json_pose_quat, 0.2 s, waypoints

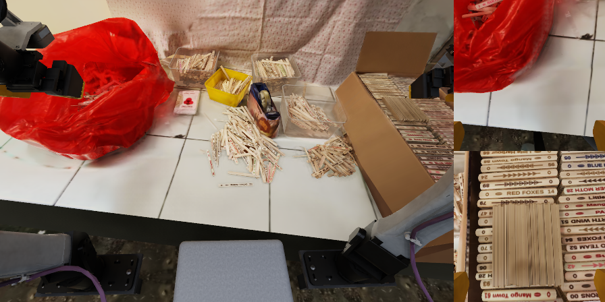R 348 -546 251, 55 -2 -83, -7 -100 -2, 93. L 270 340 301, 46 -2 -89, -2 -100 1, 93. Camera -78 10 548, 63 -4 -78, -3 -100 3
{"right": {"position": [0.348, -0.546, 0.251], "rotation": [0.000, 0.956, -0.034, 0.290], "gripper": 0.093}, "left": {"position": [0.270, 0.340, 0.301], "rotation": [0.010, 0.972, -0.010, 0.236], "gripper": 0.093}}

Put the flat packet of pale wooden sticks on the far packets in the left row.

{"right": {"position": [0.349, -0.539, 0.272], "rotation": [-0.003, 0.947, -0.020, 0.320]}, "left": {"position": [0.270, 0.340, 0.302]}}
